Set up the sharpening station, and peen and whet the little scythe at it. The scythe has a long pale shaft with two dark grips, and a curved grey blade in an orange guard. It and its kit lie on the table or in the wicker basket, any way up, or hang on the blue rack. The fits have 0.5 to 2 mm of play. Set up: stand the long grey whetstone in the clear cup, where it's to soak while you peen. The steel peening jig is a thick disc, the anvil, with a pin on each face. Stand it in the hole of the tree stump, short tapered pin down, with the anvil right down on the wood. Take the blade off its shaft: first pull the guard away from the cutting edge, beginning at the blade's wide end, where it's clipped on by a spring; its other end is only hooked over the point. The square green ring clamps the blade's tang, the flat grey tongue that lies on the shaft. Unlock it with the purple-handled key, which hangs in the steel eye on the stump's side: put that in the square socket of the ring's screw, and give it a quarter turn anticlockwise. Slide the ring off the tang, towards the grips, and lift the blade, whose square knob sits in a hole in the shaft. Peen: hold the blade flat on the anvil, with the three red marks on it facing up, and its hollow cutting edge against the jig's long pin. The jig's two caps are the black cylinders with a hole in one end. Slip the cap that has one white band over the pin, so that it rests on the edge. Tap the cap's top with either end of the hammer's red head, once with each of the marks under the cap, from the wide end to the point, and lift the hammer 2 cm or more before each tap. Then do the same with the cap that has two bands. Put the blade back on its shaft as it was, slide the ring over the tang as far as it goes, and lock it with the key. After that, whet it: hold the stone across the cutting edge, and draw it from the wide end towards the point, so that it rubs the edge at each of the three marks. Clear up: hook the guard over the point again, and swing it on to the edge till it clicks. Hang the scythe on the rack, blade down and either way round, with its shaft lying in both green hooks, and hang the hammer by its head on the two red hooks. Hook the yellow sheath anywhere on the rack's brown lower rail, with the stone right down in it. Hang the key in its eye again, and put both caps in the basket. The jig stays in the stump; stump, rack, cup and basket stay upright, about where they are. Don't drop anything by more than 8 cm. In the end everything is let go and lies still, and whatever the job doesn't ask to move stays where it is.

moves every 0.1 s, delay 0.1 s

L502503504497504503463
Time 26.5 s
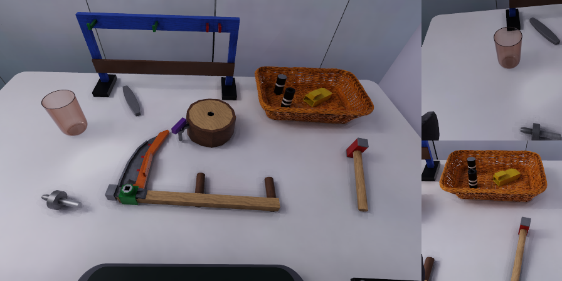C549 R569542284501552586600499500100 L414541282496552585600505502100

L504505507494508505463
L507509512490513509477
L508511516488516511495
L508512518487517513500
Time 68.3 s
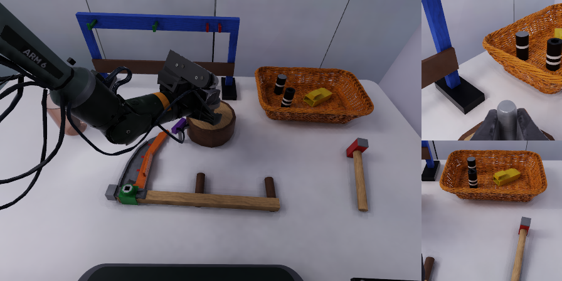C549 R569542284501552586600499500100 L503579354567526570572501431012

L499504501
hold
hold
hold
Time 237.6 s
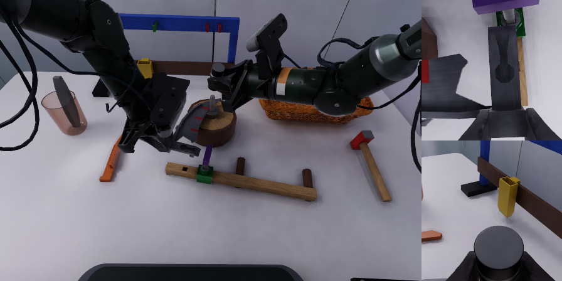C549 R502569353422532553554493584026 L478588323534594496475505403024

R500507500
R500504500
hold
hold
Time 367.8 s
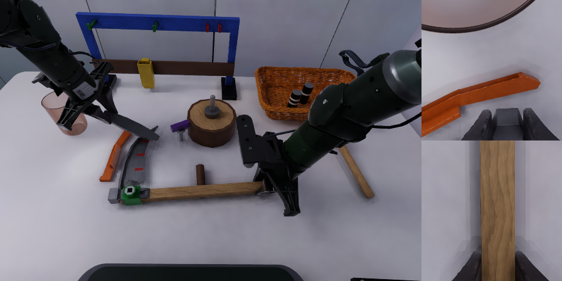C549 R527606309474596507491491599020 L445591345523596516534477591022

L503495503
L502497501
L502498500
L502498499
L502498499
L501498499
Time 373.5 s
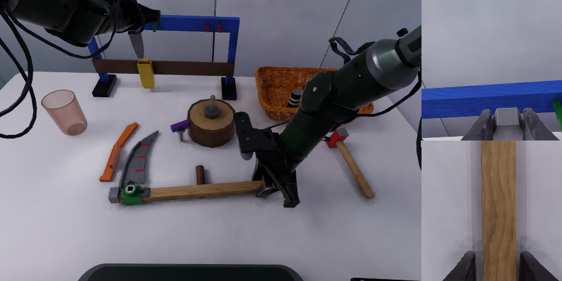C549 R527607309476597493491505599029 L455551386499534594600503500021

hold
L499503500501500498490
L500506500503500497490
L500509500503500496490
L499509499502500497490
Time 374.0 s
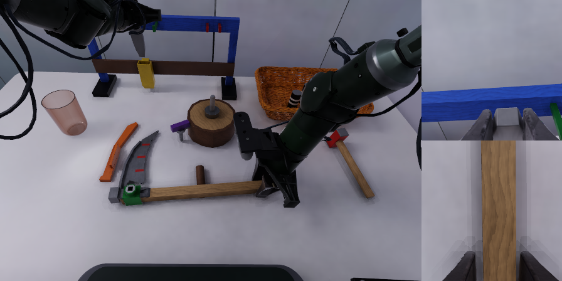C549 R527607309476597493491505599029 L455551387500532595600502500021

L499507499
L499505499
L498504499
L498504498
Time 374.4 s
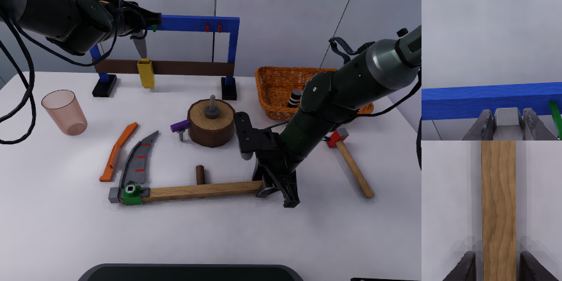C549 R527607309476597493491505599029 L456552387501530595600500499021

L498504498
L499504499
L499502499
hold
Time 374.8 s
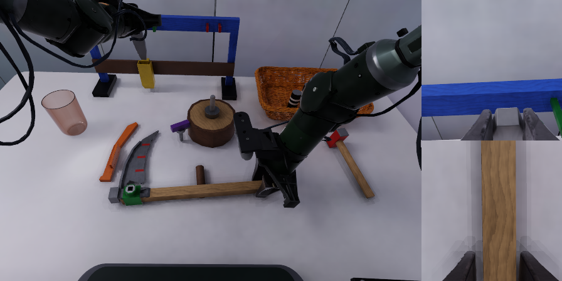C549 R527607309476597493491505599029 L455553387501531595600500500021

hold
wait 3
L500503499499500500490
L500507498498500500490
L500510496
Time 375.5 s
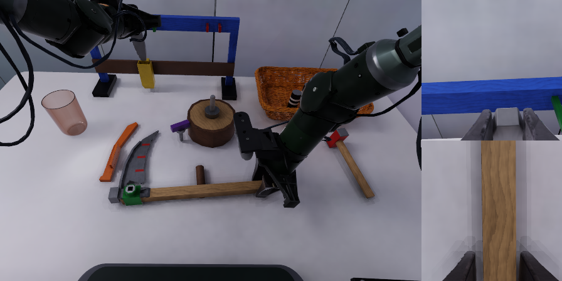C549 R527607309476597493491505599029 L455554386500531595600500500021

L501512496497500500490
L501509497
L501508499
L501511501497501500490
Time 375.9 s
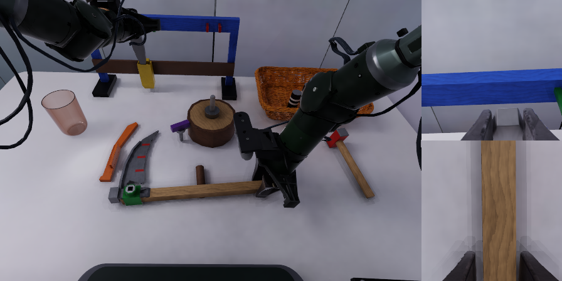C549 R527607309476597493491505599029 L455555386500532595600500500021

L501513502497501500490
L502516502497501500490
L502514501497501500490
L503511500497501500490
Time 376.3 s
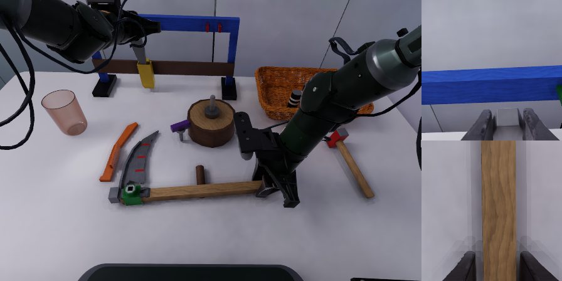C549 R527607309476597493491505599029 L454557386500533594600500500021

L503507500
L503506499
L502506499
L503506499
L502505499
L502505499
L502504500
L502504499
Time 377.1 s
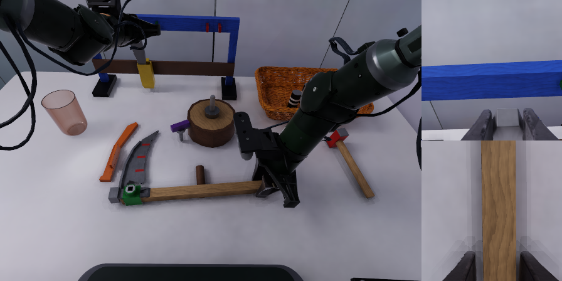C549 R527607309476597493491505599029 L454558386500533594600500500021

L502503499
L502502499
L501502499
L501502499
L501502499
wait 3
L501508502498500500490
L501514505
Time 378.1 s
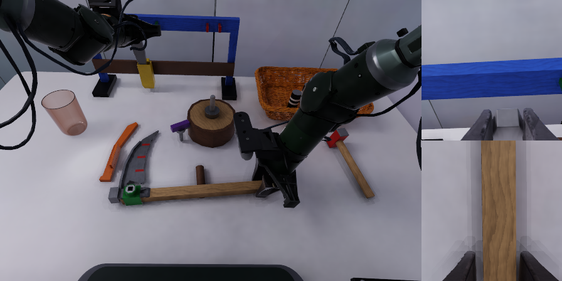C549 R527607309476597493491505599029 L454559386500534594600500500021

L501518507496500500490
L500524508495500500490
L500529508494500500490
L499529507494500500490
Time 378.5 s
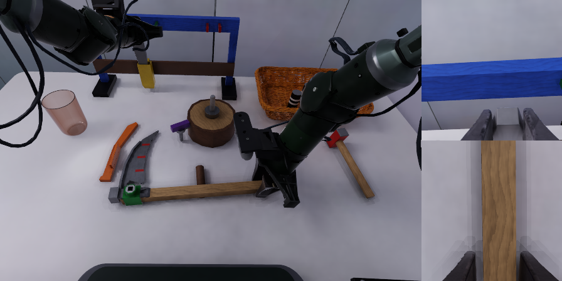C549 R527607309476597493491505599029 L455561388500535594600500500021

L499530505493500500490
L499526504494500501490
L498524503494500501490
L498522503495500501490
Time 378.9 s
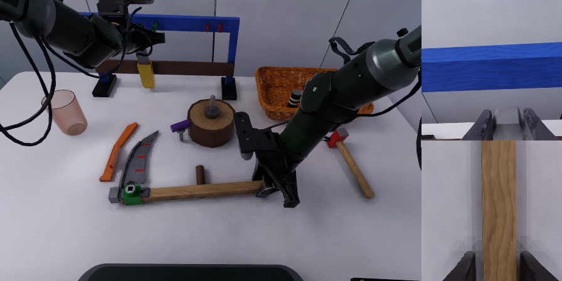C549 R527607309476597493491505599029 L455566390500539592600499500021

L498519502495500501490
L498517502496500501490
L498514502497500501490
L498510502
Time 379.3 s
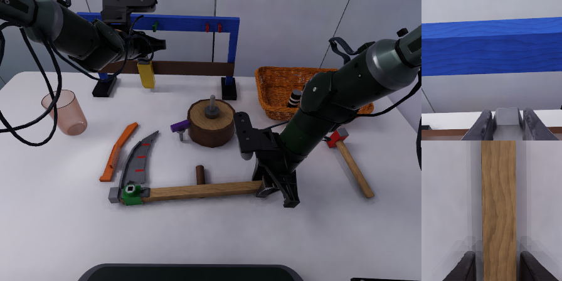C549 R527607309476597493491505599029 L455571391500543590600499500021

L498506501
L498503501
L498501501
L498501500
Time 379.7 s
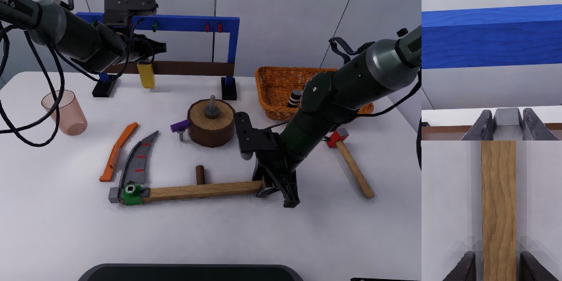C549 R527607309476597493491505599029 L455573391500544590600499500021

L498501500
L498501500
L498501500
L498501500
hold
L499501500500500501514
L499501500500500501509
L499500500500500501507
L499495502
L498490503
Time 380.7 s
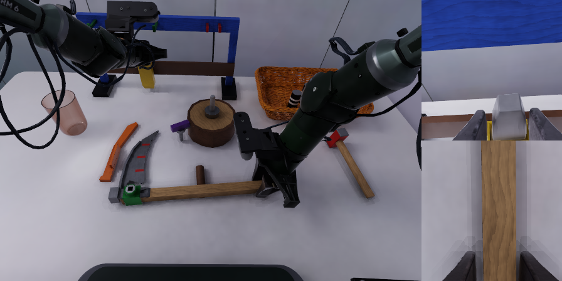C549 R527607309476597493491505599029 L455576390501547588600500499030

L499490503
L499490503
L499491503
L499492503
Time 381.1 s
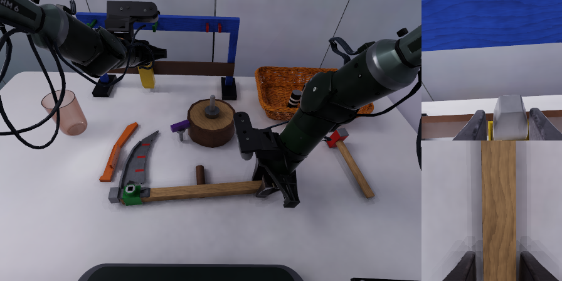C549 R527607309476597493491505599029 L455576390501547588600501499030

L499493503
L500494502
L500496501
L500498500
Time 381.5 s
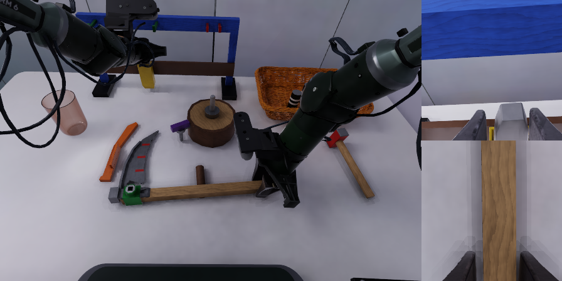C549 R527607309476597493491505599029 L455575391500545589600500500030

hold
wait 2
L500492486
L499483472
L498488461494503497510
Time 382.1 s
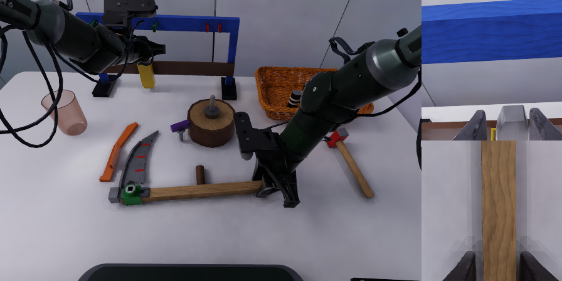C549 R527607309476597493491505599029 L454572389500545590600500500030

L501499455490506493510
L503507465490507493505
L502518466485507492500
L500524464482508490500
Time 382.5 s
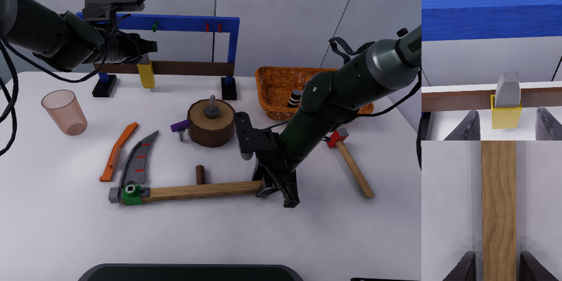C549 R527607309476597493491505599029 L454568378506550586600494496039

L498528458478508489500
L499530455476507489500
L499531454474506492500
L498531453473504493500
